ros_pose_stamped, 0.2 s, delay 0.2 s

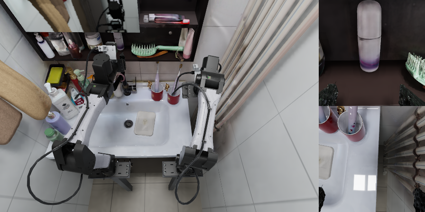R 275 -235 309, 49 -1 -87, 1 -100 2, 94. L 433 134 396, 99 -5 -11, -5 -100 0, 64. Camera -191 -49 917, 54 -3 -84, -2 -100 2
right_pose: {position: {x: 0.2747, y: -0.2346, z: 0.3093}, orientation: {x: 0.967, y: 0.008, z: 0.256, w: 0.007}}
right_gripper: {position: 0.0940}
left_pose: {position: {x: 0.4329, y: 0.1342, z: 0.3961}, orientation: {x: 0.745, y: -0.021, z: 0.667, w: 0.016}}
left_gripper: {position: 0.0644}

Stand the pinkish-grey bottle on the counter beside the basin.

right_pose: {position: {x: 0.2746, y: -0.2346, z: 0.3095}, orientation: {x: 0.967, y: 0.008, z: 0.256, w: 0.007}}
left_pose: {position: {x: 0.4992, y: 0.1342, z: 0.3760}, orientation: {x: 0.752, y: -0.015, z: 0.658, w: 0.012}}
left_gripper: {position: 0.0648}
